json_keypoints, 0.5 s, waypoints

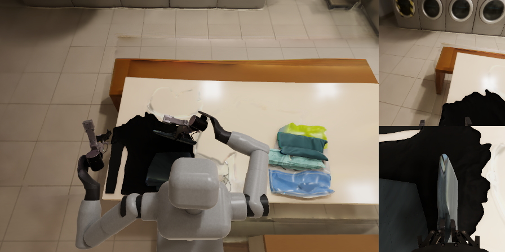R 458 88 201, 20 50 -84, 96 -26 7, 9. L 422 491 291, 82 21 -52, 25 -97 0, 71. Camera -139 27 1406, 47 -2 -88, -1 -100 1
{"right": {"points": [434.6, 28.1, 302.1, 444.0, 91.7, 199.7, 472.3, 84.0, 201.8]}, "left": {"points": [322.7, 465.0, 354.0, 433.1, 446.8, 291.2, 410.1, 534.5, 290.9]}}

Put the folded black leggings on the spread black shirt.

{"right": {"points": [345.6, 50.4, 267.9, 354.0, 119.1, 169.4, 373.3, 113.9, 169.4]}, "left": {"points": [322.7, 464.7, 353.8, 433.0, 446.6, 290.9, 410.1, 534.3, 290.8]}}
